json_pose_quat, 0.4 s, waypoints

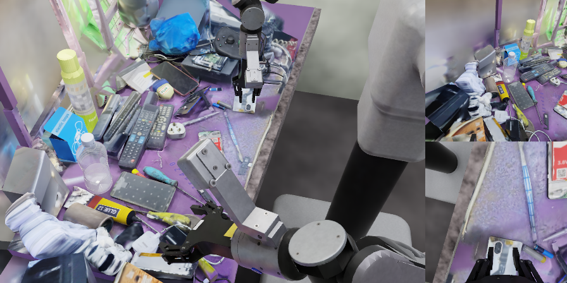R 357 -156 62, -3 11 -99, 97 23 -1, 29. L 357 428 289, 74 -31 -59, -38 -92 1, 70. Camera 233 707 818, 17 -65 -74, -97 -25 -1
{"right": {"position": [0.357, -0.156, 0.062], "rotation": [0.047, -0.621, -0.782, -0.032], "gripper": 0.029}, "left": {"position": [0.357, 0.428, 0.289], "rotation": [0.091, 0.876, -0.172, 0.441], "gripper": 0.070}}

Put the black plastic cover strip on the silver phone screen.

{"right": {"position": [0.440, -0.037, 0.056], "rotation": [0.032, -0.525, -0.848, -0.067], "gripper": 0.030}}
